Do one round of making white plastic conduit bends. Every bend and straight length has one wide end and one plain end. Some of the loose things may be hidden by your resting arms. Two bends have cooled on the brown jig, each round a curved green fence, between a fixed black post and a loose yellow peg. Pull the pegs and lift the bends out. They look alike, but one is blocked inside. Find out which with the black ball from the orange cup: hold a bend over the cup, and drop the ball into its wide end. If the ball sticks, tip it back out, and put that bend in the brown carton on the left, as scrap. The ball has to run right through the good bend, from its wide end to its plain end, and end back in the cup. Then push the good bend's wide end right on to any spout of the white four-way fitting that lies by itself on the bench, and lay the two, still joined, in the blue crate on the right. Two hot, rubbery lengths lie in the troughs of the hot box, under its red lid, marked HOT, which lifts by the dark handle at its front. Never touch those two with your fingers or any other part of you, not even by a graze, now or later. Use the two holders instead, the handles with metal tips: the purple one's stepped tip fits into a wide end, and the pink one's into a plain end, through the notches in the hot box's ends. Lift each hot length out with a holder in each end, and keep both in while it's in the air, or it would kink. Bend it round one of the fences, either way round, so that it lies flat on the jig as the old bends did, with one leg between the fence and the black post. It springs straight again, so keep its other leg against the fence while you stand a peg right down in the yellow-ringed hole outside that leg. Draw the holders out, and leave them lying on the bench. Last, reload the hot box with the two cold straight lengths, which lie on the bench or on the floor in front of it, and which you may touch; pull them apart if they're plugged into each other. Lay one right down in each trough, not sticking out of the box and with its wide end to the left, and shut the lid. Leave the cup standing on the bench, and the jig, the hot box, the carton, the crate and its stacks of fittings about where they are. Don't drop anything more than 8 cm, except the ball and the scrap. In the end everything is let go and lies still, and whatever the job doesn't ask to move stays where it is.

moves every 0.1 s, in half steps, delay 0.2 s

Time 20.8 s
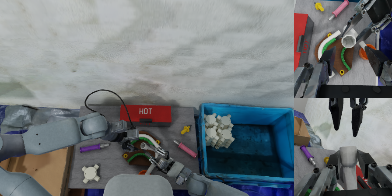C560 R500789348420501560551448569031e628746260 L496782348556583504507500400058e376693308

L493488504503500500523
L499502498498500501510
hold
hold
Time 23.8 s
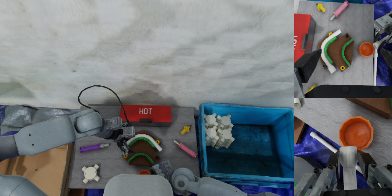C560 R506831313454589507579537549031e624750273 L493776348556583504507500400100e374687304

R513502523455512483490e463442623
R516504529471510487490
R510506512485506494490
R506506508e494484518
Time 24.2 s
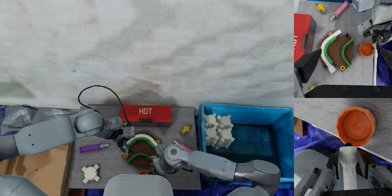C560 R506831314462589476586544526031e617741299 L493776348556583504507500400100e374687304

R504502499e498488510
hold
hold
hold
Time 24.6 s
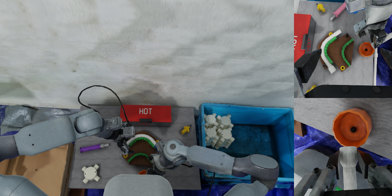C560 R506831315463589473587543523031e616738303 L493776348556583504507500400100e374687304

hold
hold
hold
hold
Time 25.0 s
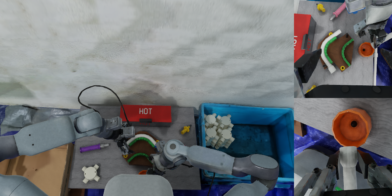C560 R507832315463589473587543523031e616738303 L493776348556583504507500400100e374687304

hold
hold
hold
hold
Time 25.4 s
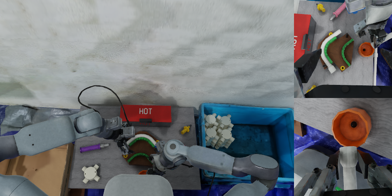C560 R507832315463589473587543523031e616738303 L493776348556583504507500400100e374687304

hold
hold
hold
hold
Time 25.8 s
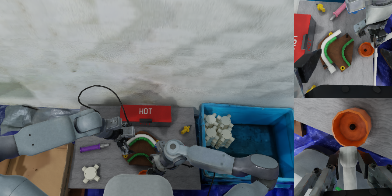C560 R507832315463589473587543523031e616738303 L493776348556583504507500400100e374687304

hold
hold
hold
hold
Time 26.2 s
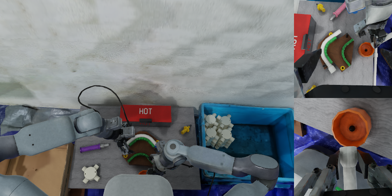C560 R507832315463589473587543523031e616738303 L493776348556583504507500400100e374687304

hold
hold
hold
hold
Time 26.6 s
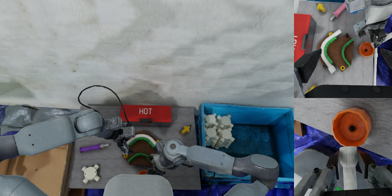C560 R507832315463589473587543523031e616738303 L493776348556583504507500400100e374687304

hold
hold
hold
hold
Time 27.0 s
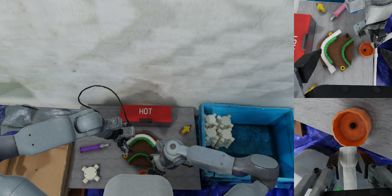C560 R507832315463589473587543523031e616738303 L493776348556583504507500400100e374687304

hold
hold
hold
hold
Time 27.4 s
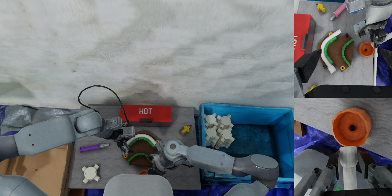C560 R507832315463589473587543523031e616738303 L493776348556583504507500400100e374687304

hold
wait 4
R500470500 L482512478496498498460
R500440500 L466526455490496498460
R489458547526500491490 L451540427483494495460
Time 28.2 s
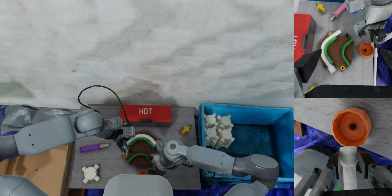C560 R507831315463589472587543522031e615738304 L492776348556583504507499400095e373688302

R479490592550502482490e471482547 L444548412479494494473e456524427
R464490599554508484490e457494555 L440552404477494493485e458528420
R464486599554512484490 L438550408478494495494
R463468587551522490490 L441548412478494495500
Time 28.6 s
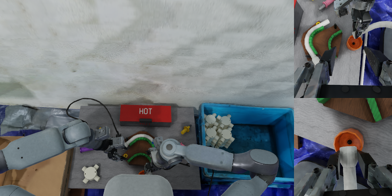C560 R505825328471595495591530528031e613734309 L482784334559581497512487401049e365693290

R461450576547528495490 L445546413478494492500
R470454548533524499490 L457534432482494494500
R473462524521518501490 L470526447486494496500
R486478511511510501490 L487514472493498498500
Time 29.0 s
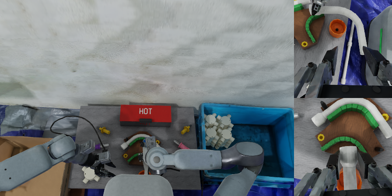C560 R500818347481592533597513518031e604737317 L469794317562578487515472405045e358702273

R489492499e494494508 L498504488
Re498492504
hold
hold
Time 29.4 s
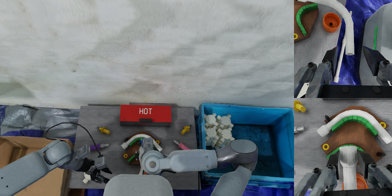C560 R497815350483590541598512513031e600738320 L466797313563576485516468407045e357705266

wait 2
L518522493
L537544488501502502500
L540552480
L538548480497504503500
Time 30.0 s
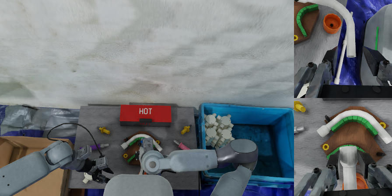C560 R497815349483590541598513513031e600737320 L469799313563576486516469406045e358704270

L529540484
L519532492
L510516500501500502460
L503506503501500502460
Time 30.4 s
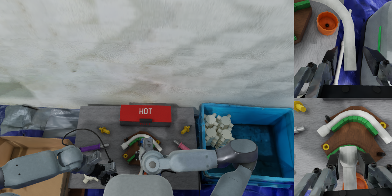C560 R497814349483590541598513513031e600737320 L476808309562577484515468406045e361701284

L500500503500500500467
L500500503500500500480
L501500502500500500480
L501500502500500500480
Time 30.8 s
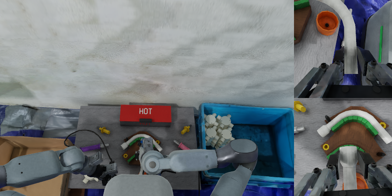C560 R497815349483590541598513513031e600737320 L477809309561577484515468406022e362701286

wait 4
R500498500500500500515
R500498500500500500515
R500500500500500500512
hold
hold
hold
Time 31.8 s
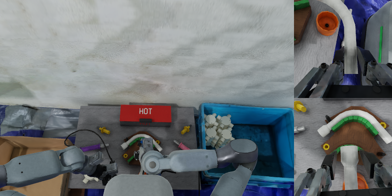C560 R497814349483590541598513513043e600737320 L477809309562577484515468406022e362701287

hold
R507470487
R511438473
R499426486503476503500
R487436503505452503500e545424489
R488454523507442502500e548426479 L466506515500498497490
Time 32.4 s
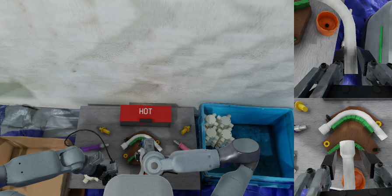C560 R498807346482590540598512517043e602734320 L477809309561577484515468406022e362701286

R484470531507434499500 L433512532
R488484539507434499500 L401520552500492497490
R487490541507436499500 L384520561503492495490
R489502540504436499500e494406515 L374524561502490496490
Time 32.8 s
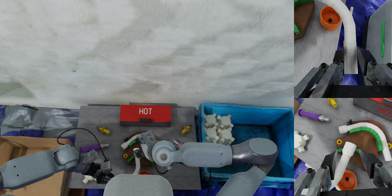C560 R492798348463588530579513560043e610721317 L468811313563576484514468406022e360702280

R489508540504436499500e474384531 L374522561502488496490
R494522543507430496500e459410538 L371516556504486499490e492524442
R495532545507428496500e444440543 L367514549504484499490e493524444
R493546545507428496500 L368508541506480498490
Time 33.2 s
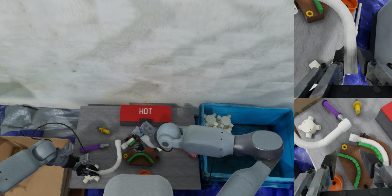C560 R487798353450586512542511590043e608708320 L444815323567573488518469407022e357706268

R492554548507430496500 L363506532507476502490
R491564546506434498500 L363496516508468504490
R490570544506434498500 L365488509512462506490
R490578542506436498500 L369486485513454510490
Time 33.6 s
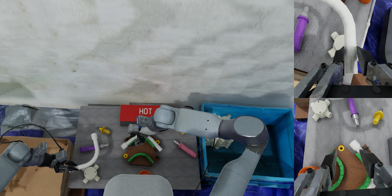C560 R483806359450586489488506599043e593702330 L417816330568574501532473409022e357711252

R489582543506436501500 L377484469513448513490e545524342
R492570538504450499500 L396502448510446518490e556502351
R495556532503466497500e433566513 L402526430505446525490
R501528520502484499500e474548503 L434564435495458525490
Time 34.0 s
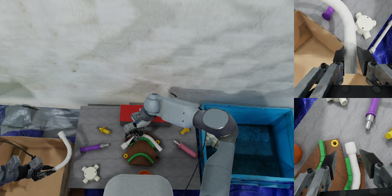C560 R479820365459586469443502582043e572709339 L389815326555578530563484424022e363718223

R495508509 L457596450487468526490
R501500504 L481616467484482521490
L490624475481490518490e464498563
L492602491483498514490e458494575
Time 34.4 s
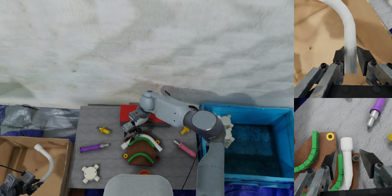C560 R479825368463587466434502575043e565716340 L373831314528588539584497446022e370718209

Re510514497 L495580484485500510490
Re510514497 L495542491492498506530
L500512497498500501530
L501500502500500500525
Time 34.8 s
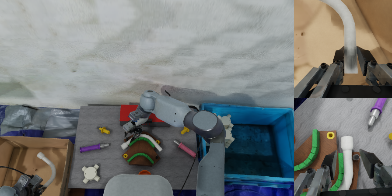C560 R479825368464587466434502575043e565717340 L371849312518594530586500449023e365718220

L501500502500500500508
hold
hold
hold
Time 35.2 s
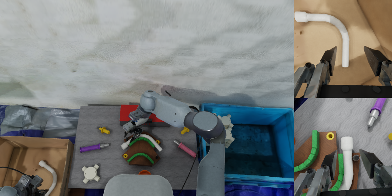C560 R479825368463587466434502575043e566718340 L371850311517594530586500449050e364719220

hold
hold
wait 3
R490524490 L501464494502500496475
R479550481 L498428488502500493475
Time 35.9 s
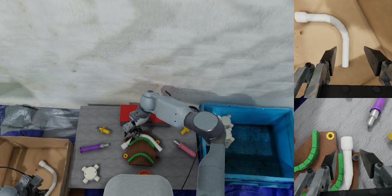C560 R479825368463587466434502575043e565719340 L371850311517594530586500449050e365719220

R473560473 L519402508510504471482
R477558475 L547388532516510451495
R483544483e491546492 L554400541517514442500e484492528
R486534486e498544491 L564418543515518439500e469496564
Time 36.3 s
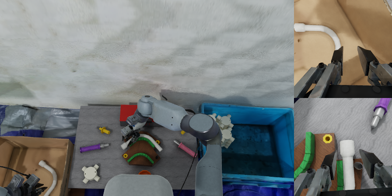C560 R476834365463587466434501575043e563724340 L377835312534588533583488446026e366716216

R485514491500500503460 L580450538511526444500
R493504498500500500460 L594470537514530447500
R494498499500500500469 L609492530514534460500
R496498498500500500471 L612510520513534474500e476430734
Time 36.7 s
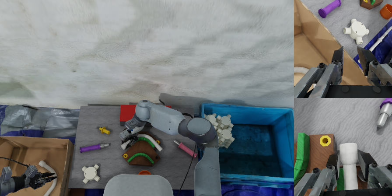C560 R474840363464587466434502575031e562730339 L396818322574559533561462430025e361715231

R496498498500500500471 L620516511511534488500e497426721
R496498498501498502471e506514495 L621536487507536505500
Re508518494 L632524485508528509500
R497498497 L637514494510524515500
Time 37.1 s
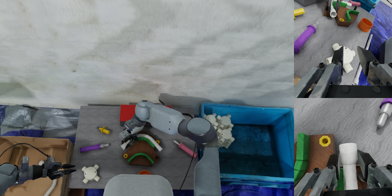C560 R474840363464587466434502575031e562730338 L420818328588543518536463414025e357706268

L640508494509520521500e506492521
L640506489507518528500e508494522
L643500489507512531500
L647500484507512533500
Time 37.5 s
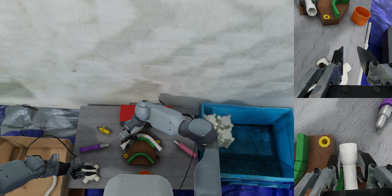C560 R473840363464587466434501575031e562732338 L446824327582557507527474407025e361704281

L645500475504508540500
Re505518493 L644502468504506543500e572508632
Re505518493 L646502458503506544500e602536647
L645504459503502544500
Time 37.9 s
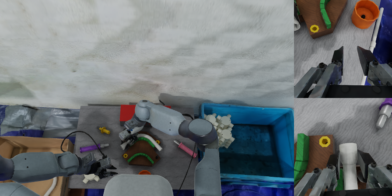C560 R474840363464587466433501575031e563732338 L471828327560580508530487406025e370701300

L622500465502502534500
L594498473502502524500
L549500491502500512500e586504551
L521498501e535488521
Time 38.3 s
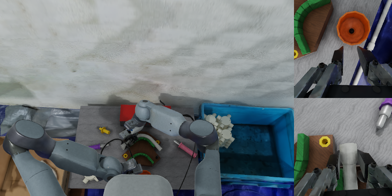C560 R473840363463587466434501575031e563734337 L495829321532594510533498406025e394708327

L496500508
hold
hold
hold
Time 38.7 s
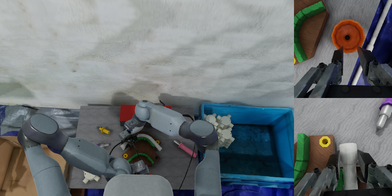C560 R473840363464587466434501575031e564734337 L499829320529595510533500406025e404709333

R500480500 L508532506
R500458500 L516562510
R498440501 L517576505e550538521
R498438501 L515572506e551534518
R532426495507512515490e606480475 L511556507
R561414486512526531490e680486439 L509544505
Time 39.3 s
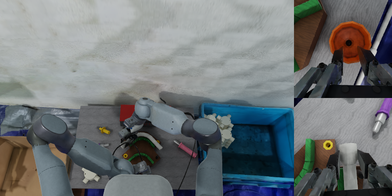C560 R473832362464587466434501575031e569730336 L502840322530595510533500406025e410715336

R585406475513532538490 L507522502500500500482
R574398458516530541490 L502508499500500500482
R572396459518534545490 L500502497500500500489e512490506
R574398461519536546490 L500502497500500500495e515488506
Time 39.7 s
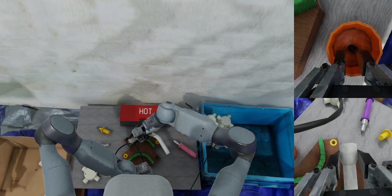C560 R486815362440579484452481586031e599726323 L504847323529595510534500406016e414719337

R558420463515528534490e600496357 L499502498500502500495
R542442469510522525490e562496390 L499502498500500500495
R515466483507510515490
R507494489
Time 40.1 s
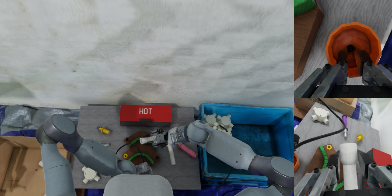C560 R500796357420559510482460590031e625724295 L504847323530595511533500406013e416718338

R497496497
hold
hold
hold
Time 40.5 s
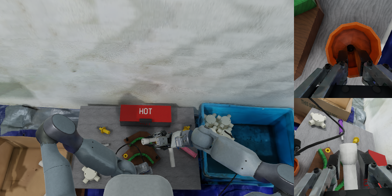C560 R501794355418556513486458590031e628724289 L504847323530595511534500406013e415717338

hold
L489472496
L481442492
L482414500500504497490
L487402506502504496490
L492386525504508492490
L498374535504512486490
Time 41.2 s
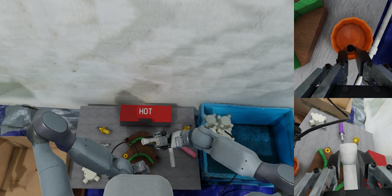C560 R501794355418556513486458590031e628724289 L499836322529595510533500406013e409708335

L496370552506512485490
L495372553506512485490e447388435
L492374560507512484490e452394428
L488376564509514485490
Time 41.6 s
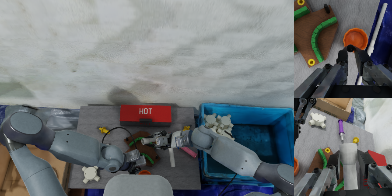C560 R501794355418556513486458590031e628724289 L498812328538592508525498403013e396690325

R503500497500510513490 L486382571507516484490
R507498496501518527490 L485388579508516481490
R513490484499538524490 L487414573507510484490
R512478483498554517490 L490436560506508488490
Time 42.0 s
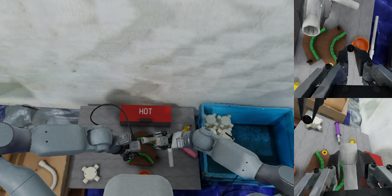C560 R502792356415549518493455589031e629724286 L496788339549587505513498401013e386675311

R492466462510544525490 L494466531502506493490e500482487
R479466452522536534490 L498486517e506480495
R479486452524522539490 L501498502
R478498454525510544490
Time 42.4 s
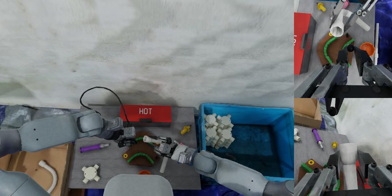C560 R503786355419530551532450581031e633724275 L494778348556583504508499400013e382672305

R491536476514506527490 L503496500
R497562487502504512490e481558508 L503496500
R500540497e489534499
R500516500 Le507488499
